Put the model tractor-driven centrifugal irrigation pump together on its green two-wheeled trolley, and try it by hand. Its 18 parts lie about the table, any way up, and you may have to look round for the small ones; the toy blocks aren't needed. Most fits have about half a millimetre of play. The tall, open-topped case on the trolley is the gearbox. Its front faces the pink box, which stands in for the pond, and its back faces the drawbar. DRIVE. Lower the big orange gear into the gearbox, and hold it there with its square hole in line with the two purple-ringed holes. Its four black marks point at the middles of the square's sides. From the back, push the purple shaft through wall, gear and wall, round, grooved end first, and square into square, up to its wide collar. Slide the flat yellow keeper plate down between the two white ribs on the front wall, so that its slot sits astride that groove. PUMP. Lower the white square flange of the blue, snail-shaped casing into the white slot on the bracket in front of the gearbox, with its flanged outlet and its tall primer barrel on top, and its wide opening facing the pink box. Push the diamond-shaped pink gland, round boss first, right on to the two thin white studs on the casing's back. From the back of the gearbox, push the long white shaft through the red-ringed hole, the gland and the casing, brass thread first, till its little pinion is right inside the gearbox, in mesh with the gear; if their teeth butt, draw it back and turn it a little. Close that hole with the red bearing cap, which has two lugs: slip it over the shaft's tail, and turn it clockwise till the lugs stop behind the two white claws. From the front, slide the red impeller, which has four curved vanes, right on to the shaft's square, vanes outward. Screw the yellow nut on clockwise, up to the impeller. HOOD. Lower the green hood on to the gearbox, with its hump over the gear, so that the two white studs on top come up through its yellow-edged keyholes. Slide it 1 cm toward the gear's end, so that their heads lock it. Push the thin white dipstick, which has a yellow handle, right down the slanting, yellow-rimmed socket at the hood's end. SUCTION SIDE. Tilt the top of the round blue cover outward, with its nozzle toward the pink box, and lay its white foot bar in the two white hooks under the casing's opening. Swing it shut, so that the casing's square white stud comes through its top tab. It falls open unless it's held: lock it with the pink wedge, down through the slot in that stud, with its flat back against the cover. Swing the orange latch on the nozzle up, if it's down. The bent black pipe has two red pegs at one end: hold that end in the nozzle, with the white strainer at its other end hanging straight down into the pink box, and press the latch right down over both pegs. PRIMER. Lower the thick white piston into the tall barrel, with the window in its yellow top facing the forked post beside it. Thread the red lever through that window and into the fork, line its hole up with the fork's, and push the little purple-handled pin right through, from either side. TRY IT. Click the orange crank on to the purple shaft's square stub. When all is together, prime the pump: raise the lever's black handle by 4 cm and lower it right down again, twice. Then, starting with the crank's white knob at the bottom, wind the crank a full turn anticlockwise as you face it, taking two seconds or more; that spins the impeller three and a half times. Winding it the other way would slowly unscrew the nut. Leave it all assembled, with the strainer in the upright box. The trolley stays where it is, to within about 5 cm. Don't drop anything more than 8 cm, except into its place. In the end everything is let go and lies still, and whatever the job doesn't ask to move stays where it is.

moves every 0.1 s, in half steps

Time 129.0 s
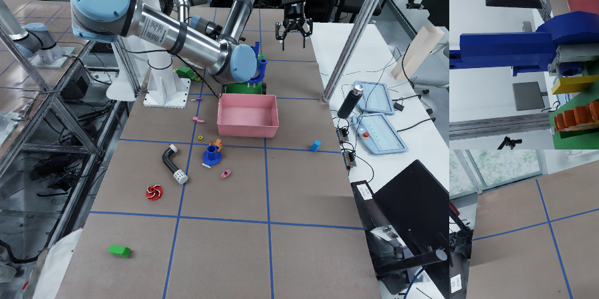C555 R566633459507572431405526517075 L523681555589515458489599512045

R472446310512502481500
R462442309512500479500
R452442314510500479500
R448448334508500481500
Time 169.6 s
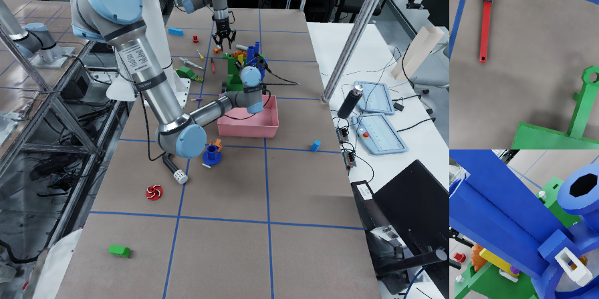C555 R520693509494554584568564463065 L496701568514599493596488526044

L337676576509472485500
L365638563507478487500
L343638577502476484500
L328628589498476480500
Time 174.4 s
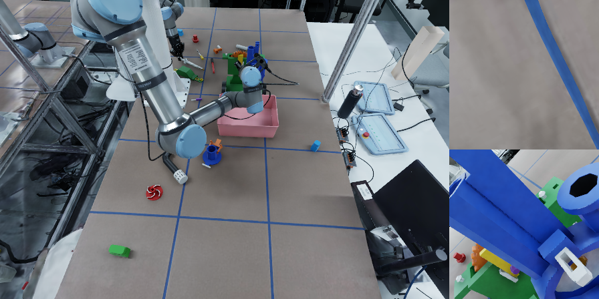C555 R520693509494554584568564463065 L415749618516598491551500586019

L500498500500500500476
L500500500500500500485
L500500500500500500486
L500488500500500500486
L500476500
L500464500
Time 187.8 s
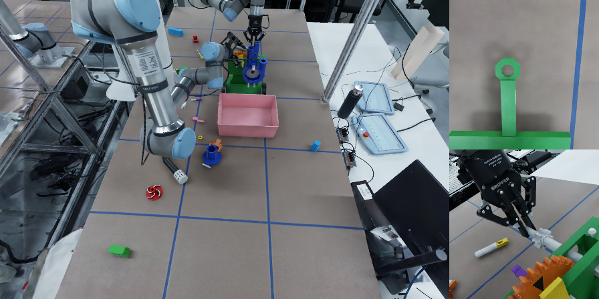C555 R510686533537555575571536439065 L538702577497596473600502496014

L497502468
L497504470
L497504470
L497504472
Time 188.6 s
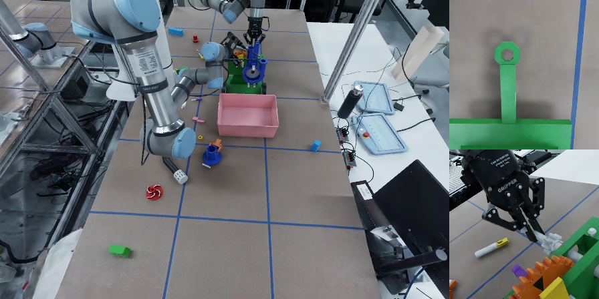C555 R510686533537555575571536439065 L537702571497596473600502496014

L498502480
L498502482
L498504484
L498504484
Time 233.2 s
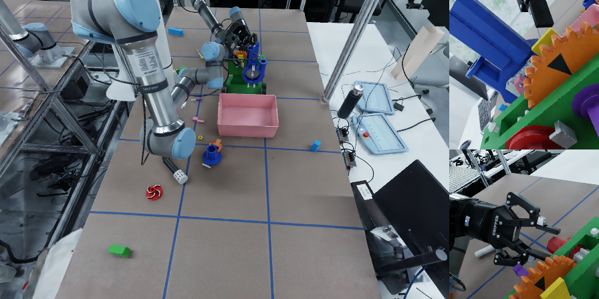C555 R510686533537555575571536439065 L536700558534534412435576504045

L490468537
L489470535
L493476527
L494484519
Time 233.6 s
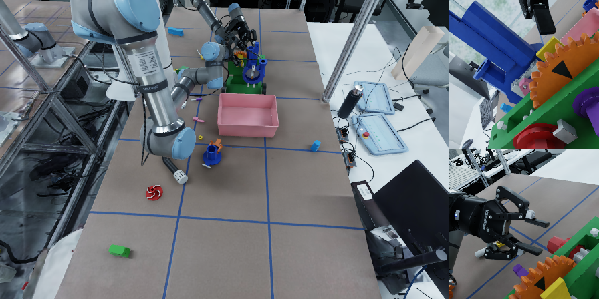C555 R510686533537555575571536439065 L535697562534534412435576504045

L497490512
L499494508
L501496506
L500498504
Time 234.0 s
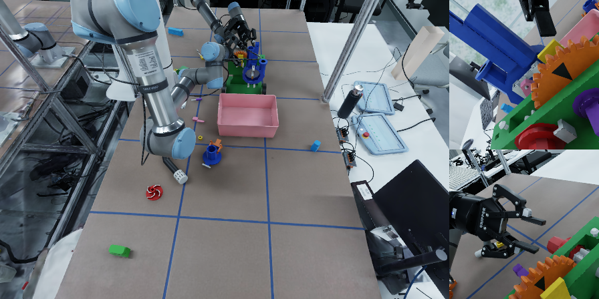C555 R510686533537555575571536439065 L535696563534534412435576504045

hold
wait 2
R497506492498500500500
R489520473490500503500
R476542442479500508500
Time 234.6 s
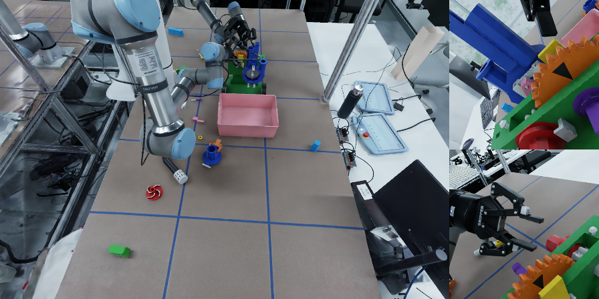C555 R510686532537556574570536439065 L535696563534534412435575504045

R461564403465498513500
R441584363454496519500
R421596323442494524500
R403600288435494530500
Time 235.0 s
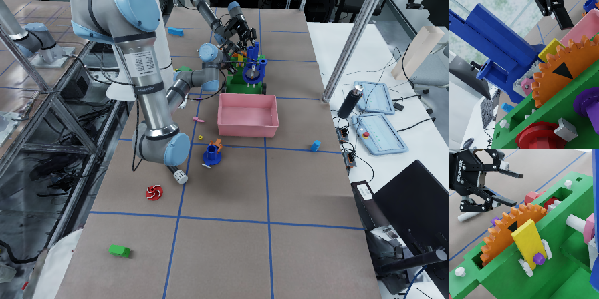C555 R504696517531571563569529434065 L535696563534534413435576504045

R419576327448496525500
R405568310445496529500
R394556295443496532500
R375548271439498536500
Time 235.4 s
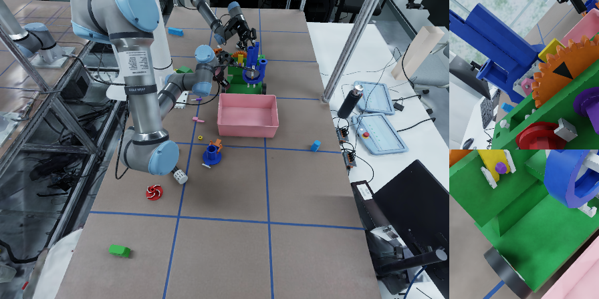C555 R492706494521587544567520429065 L535696563534534413435576504045

R398532317453498529500
R392520314453500531500
R392508319455500530500
R391498324457500532500
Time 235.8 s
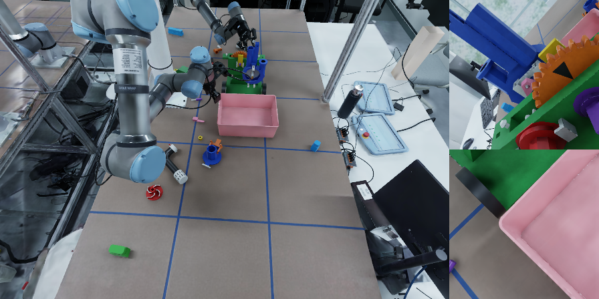C555 R479709470508596525566514426065 L535696563534534413435576504045

R398492341461500530500
R420488377470502523500
R446490419481502516500
R467492453489500509500
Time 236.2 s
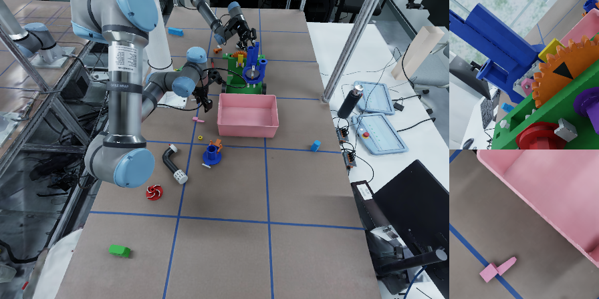C555 R469708454498599512564510424065 L535696563534534413435576504045

R484496475494500505500
R493498489
R497498494
hold
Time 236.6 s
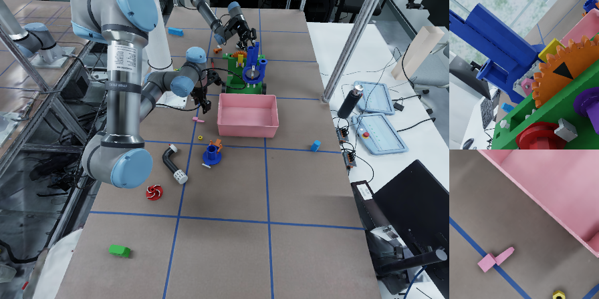C555 R467708452497599510564510424065 L535696563534534413435576504045

hold
R485522465493500507500
R440578373472502525500
R373634247448506549500
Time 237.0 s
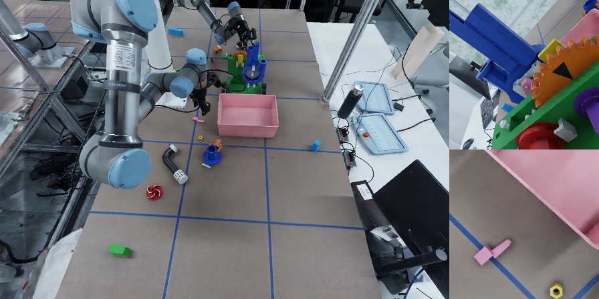C555 R466709450495600508564509424065 L535696563534534412435576504045

R381624262450506547500
R401594311461504538500
R356590237451510551500
R386564294462508540500
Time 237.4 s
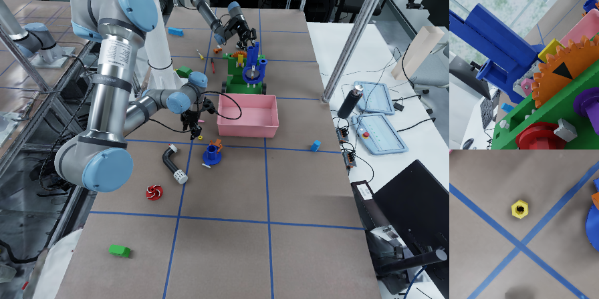C555 R451725419474596487560505420065 L535696563534534412435576504045

R327562201447514557500
R361540262458512544500
R394526321469510533500
R374508293463514538500
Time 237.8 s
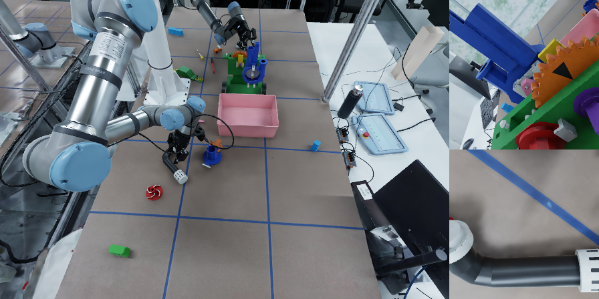C555 R434731390456585472555502417065 L535696563534534412435576504045

R381498311467514535500
R403496345473510529500
R432494394482508520500
R460496440489504511500
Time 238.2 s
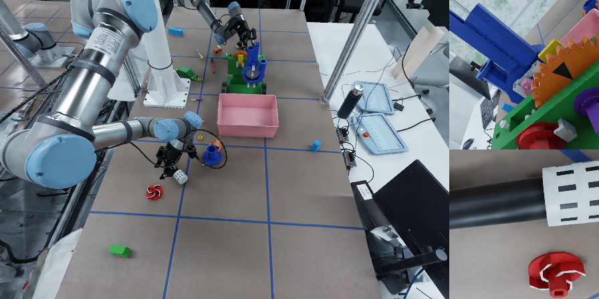C555 R423730371445576465551498414065 L535696563534534412435576504045

R479498470495502507500
R491500485
R495502492
R498502496
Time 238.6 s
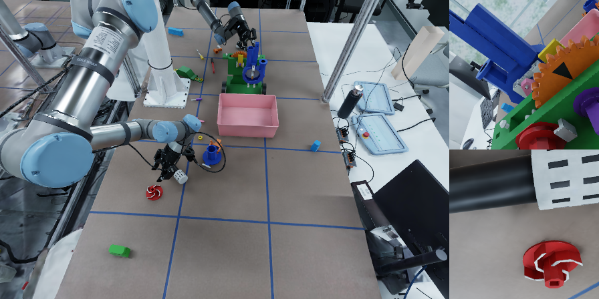C555 R421730368443574464551498414065 L535696563534534412435576504045

hold
hold
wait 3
R495520490
R480564464501496506500
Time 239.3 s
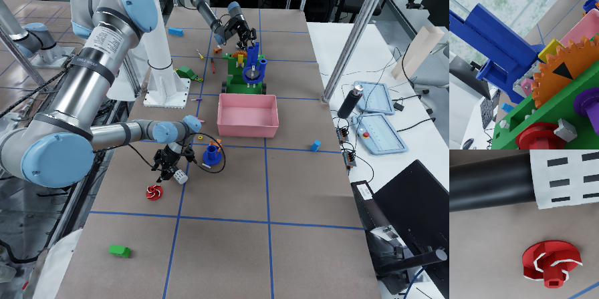C555 R420731368443574464551498414065 L535696563534534412435576504045

R464604435499494510500
R459612426497494512500
R466590441499494508500
R476560460499496506500
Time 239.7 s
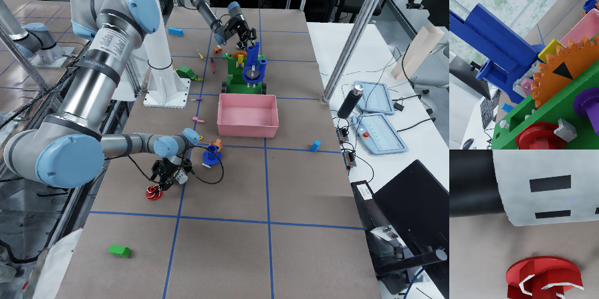C555 R416742360441571462553500415065 L535696563534534412435576504045

R486532479
R493516491
R498508496
hold
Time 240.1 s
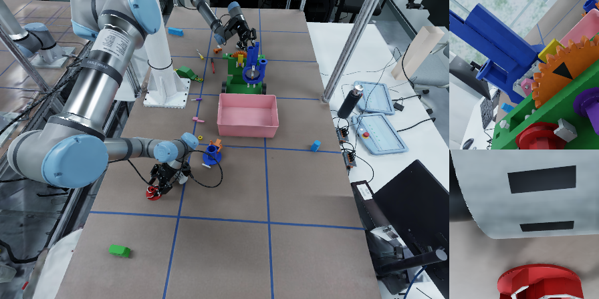C555 R415745358440570462554500416065 L535696563534534412435576504045

hold
hold
hold
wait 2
R500498500500500500460
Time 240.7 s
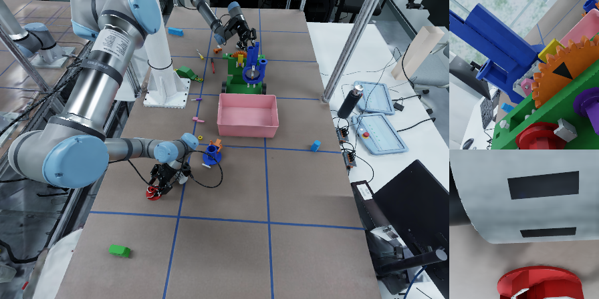C555 R415746358440570462554500416065 L535696563534534412435576504045

R500498500500500500460
R500498500500500500460
hold
R500498500500500500460
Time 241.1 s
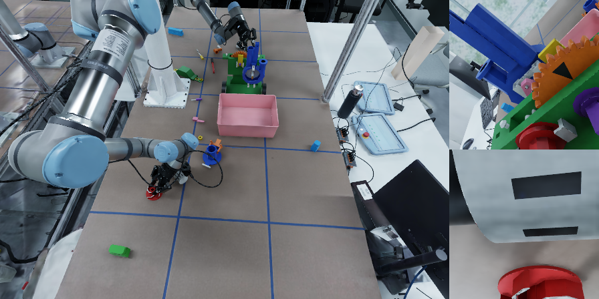C555 R415746358440570462554500416034 L535696563534534412435576504045

R500500500500500500460
R500500498500500500473
R500500498500500500475
R500500498500500500478
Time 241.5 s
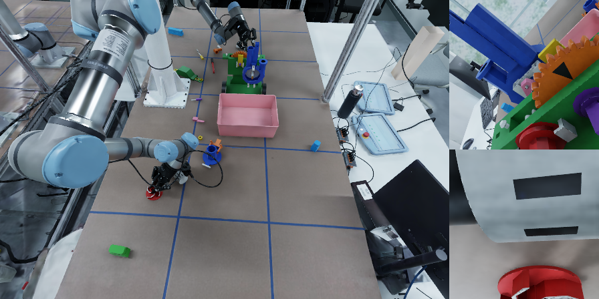C555 R415745358440570462554500416023 L535696563534534412435576504045

R500500498500500500478
R500488498500500500478
R500476498
R500464500
R500458500
R500454500
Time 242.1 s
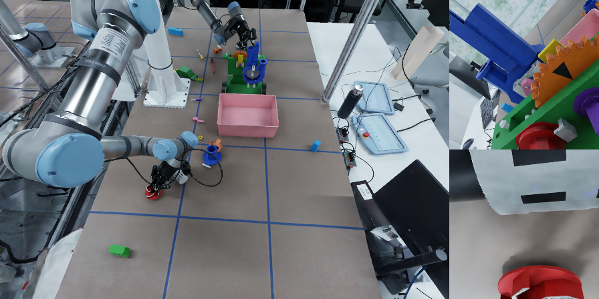C555 R415742358440570462554500416023 L535696563534534412435576504045

R500464500
R500474502
R500484502
R500492502
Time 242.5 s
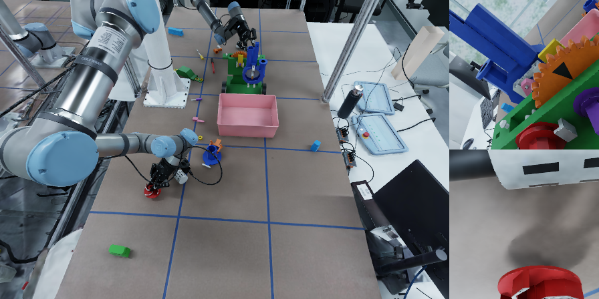C555 R415738358440570462554500416023 L535696563534534412435576504045

hold
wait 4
R513492511502500496490
R548470540509502485490
R600430579517504470490
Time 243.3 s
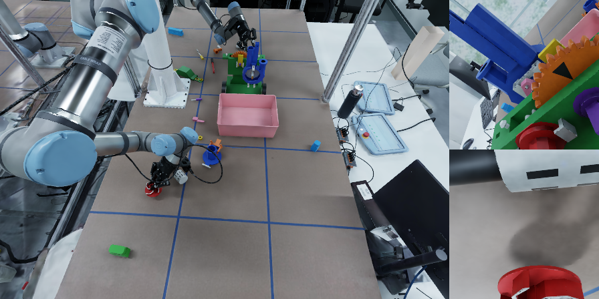C555 R417737360442572463554500416023 L535696563534534412435576504045

R654378616527504451490
R700320637534504434490
R665344611527502443490
R677300606526502433490
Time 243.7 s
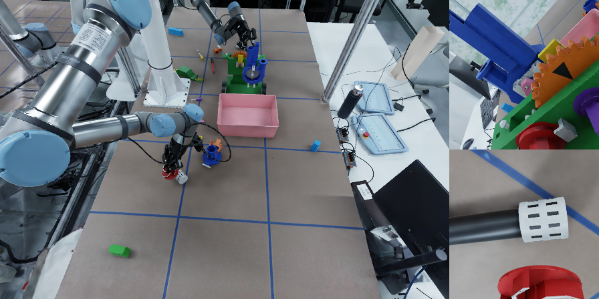C555 R435723373456586472552499415023 L535696563534534412435576504045

R626348572517500450490
R631308570517500442490
R627284562516500438490
R597322547511500451490
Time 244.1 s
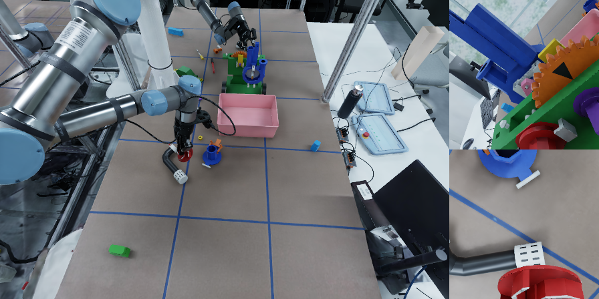C555 R453698384481596480551493414023 L535696563534534412435576504045

R584320540509500451490
R561356526506500461490
R540396518505500471490
R525434512502500482490
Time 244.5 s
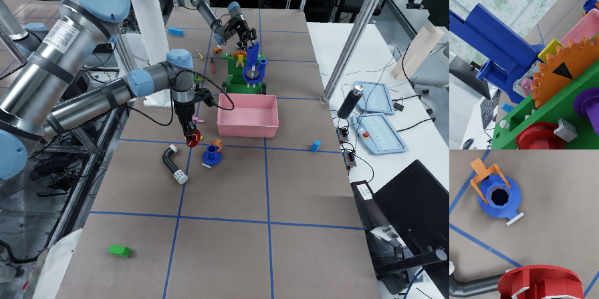C555 R462680387498599484549487414023 L535696563534534412435576504045

R513464507501500490490
R506484503
R502492502
hold
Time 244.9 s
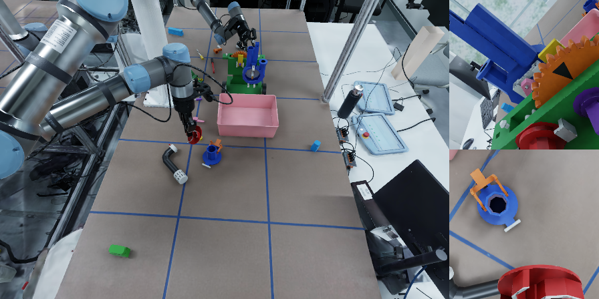C555 R463677388501599484549485414023 L535696563534534412435576504045

hold
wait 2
R506508503502498500490
R528522517508494497490
R558542541514486495490
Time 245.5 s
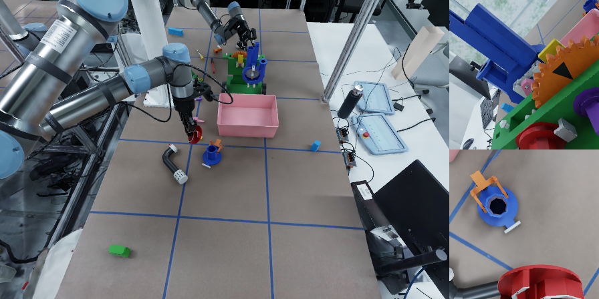C555 R464677389502599485549486414023 L535696563534534412435576504045

R595566569523476492490
R632588602533466487490
R662604637541456484490
R685612673548448479490
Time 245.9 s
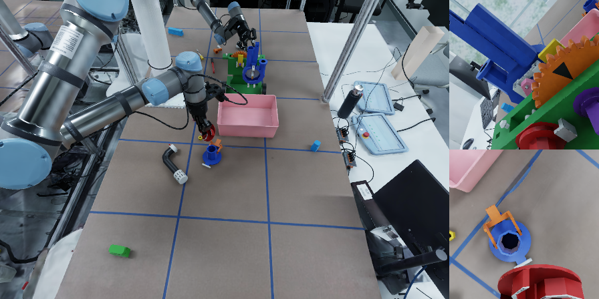C555 R478687399508600497559493419023 L535696563534534412435576504045

R649586644539458484490
R657584668542454482490
R661578693544448480490
R628560660537458484490
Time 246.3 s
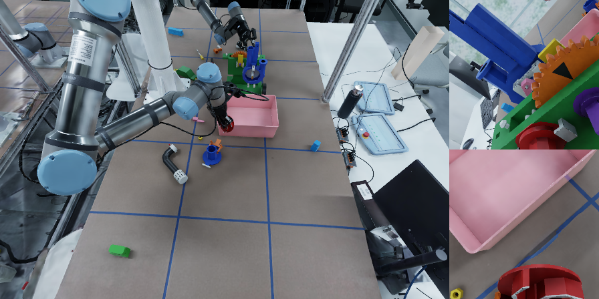C555 R498697419514597517573501432023 L535696563534534412435576504045

R637556690540450482490
R637546716544444480490
R607534677536454482490
R610526700540450480490
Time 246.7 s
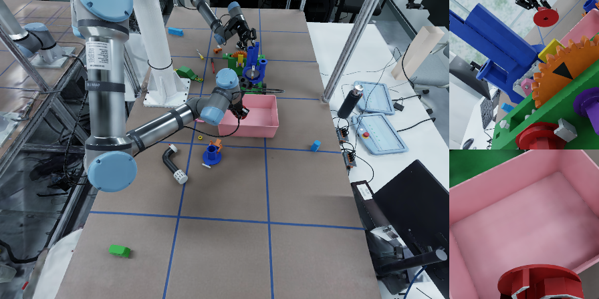C555 R514703442516592537586505449023 L535696563534534412435576504045

R603516715542446480490
R601506735546442477490
R576502688536452482490
R564492687534452481490
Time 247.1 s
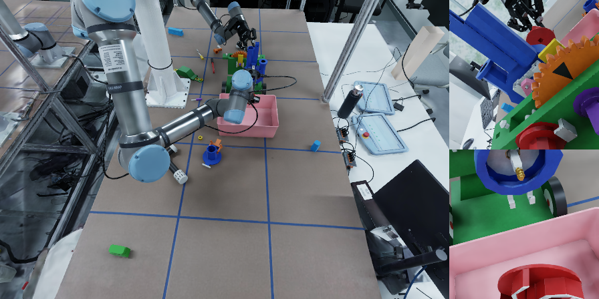C555 R525705464514583553594505467023 L535696563534534412435576504045

R553486674533456483490
R544482667531456483490
R534480647529462485490
R523484614521470488490
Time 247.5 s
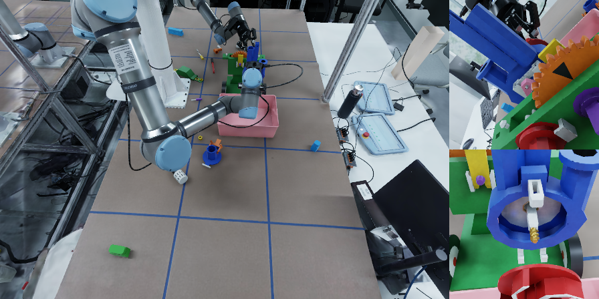C555 R532703486509574567599500487023 L535696563534534412435576504045

R513488577513480493490
R506494546508488495490
R502496526504494498490
R499500514
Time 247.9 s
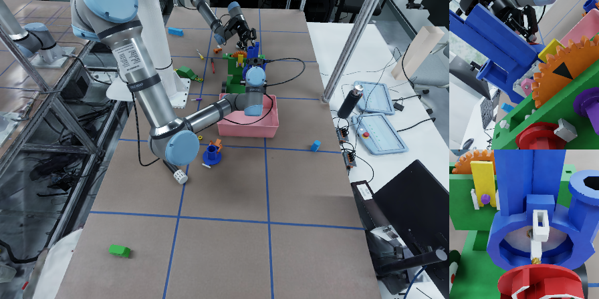C555 R533701492507571571600498493023 L535696563534534412435576504045

R499500508
R499502506
R498502504
hold
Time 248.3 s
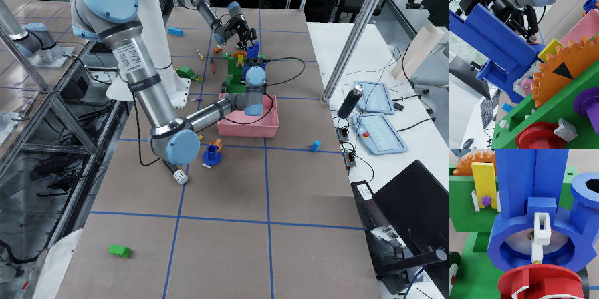C555 R533701493506570571600498493023 L535696563534534412435576504045

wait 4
R500498498501500506490
R500498498499500512490
R500498504499500512490
R503496510501500510490
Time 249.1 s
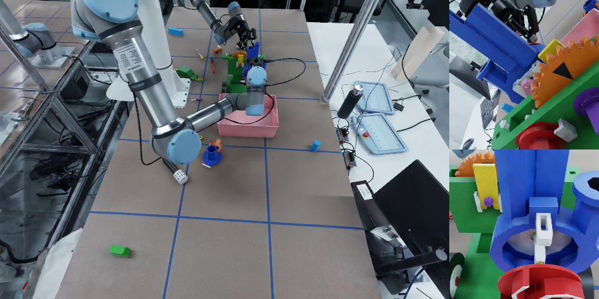C555 R532702494503570571600501494023 L535696563534534412435576504045

R503498510
R503498512
R503498514
R503498514
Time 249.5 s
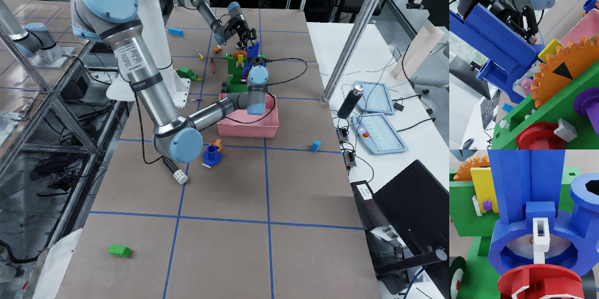C555 R533701495502570571600503494023 L535696563534534412435576504045

R502498516
R502500516
R502500516
R501500514
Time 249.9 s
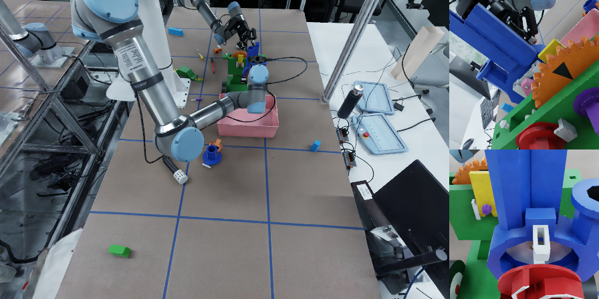C555 R533701497502570571600503494023 L535696563534534412435576504045

R501500514
R501500512
R501500510
R501500510
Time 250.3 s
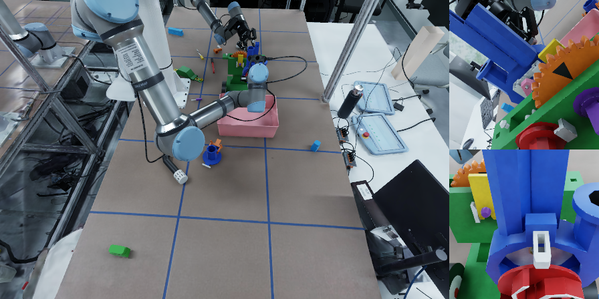C555 R533701499502570571600503494023 L535696563534534412435576504045

R501500508
R501500508
R501500506
R501502506
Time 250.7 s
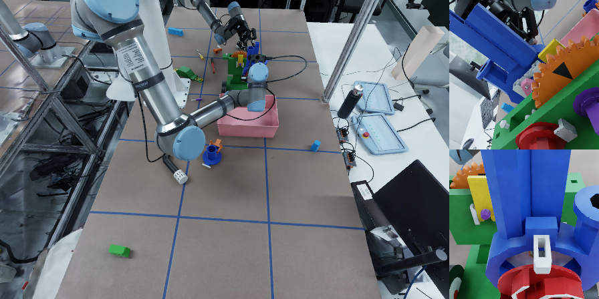C555 R533701500502570571600503494023 L535696563534534412435576504045

R501502508
R501502508
R503500508
R503500508
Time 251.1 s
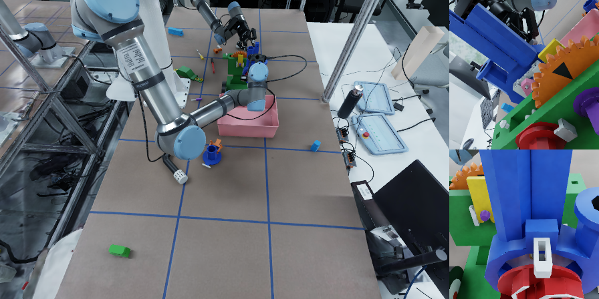C555 R533701501502570571600503494023 L535696563534534412435576504045

R503500508
R501500508
R501500506
R500500504
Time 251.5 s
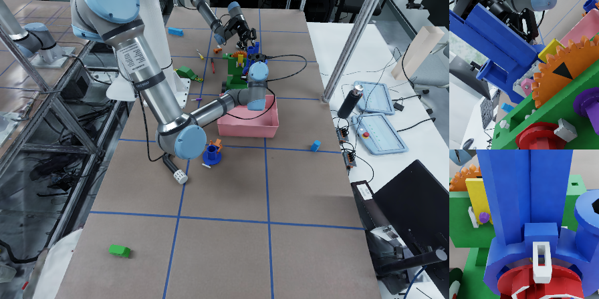C555 R533701501502570571600503494023 L535696563534534412435576504045

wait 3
R501500506
R501500512
R502500516
R502500518
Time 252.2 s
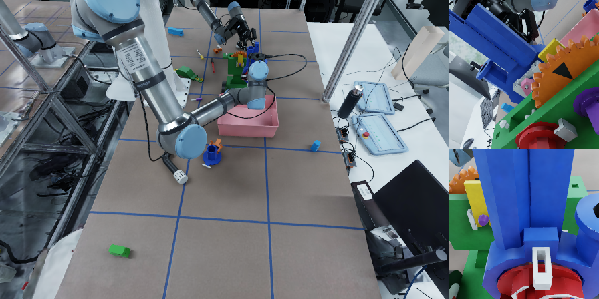C555 R533701503502570571600504494023 L535696563534534412435576504045

R502500518
R502500516
R502500516
R499500514
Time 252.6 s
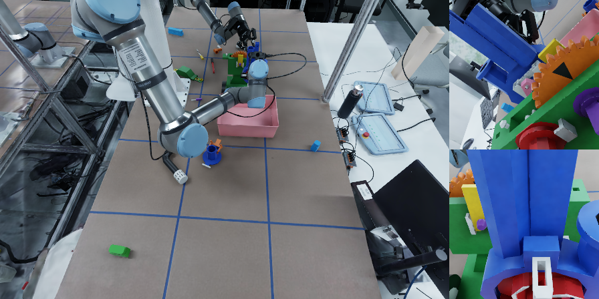C555 R534701505502570571600504494023 L535696563534534412435576504045

R499500514
R499500512
R501500510
R501500510
